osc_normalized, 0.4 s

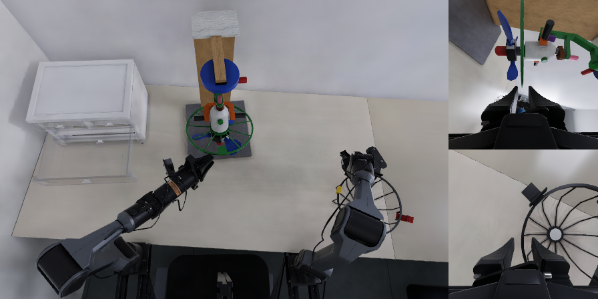R 320 -484 100, 13 -32 -94, -90 -43 2, 32. L 287 46 262, 72 -67 -18, 26 2 96, 19. Camera -6 -3 1088, 37 0 -93, 6 -100 2

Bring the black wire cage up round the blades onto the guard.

[0.009, -0.014, -0.051, 0.000, 0.000, 0.000, 0.36, 0.000, 0.000, 0.000, 0.000, 0.000, 0.000, 0.61]
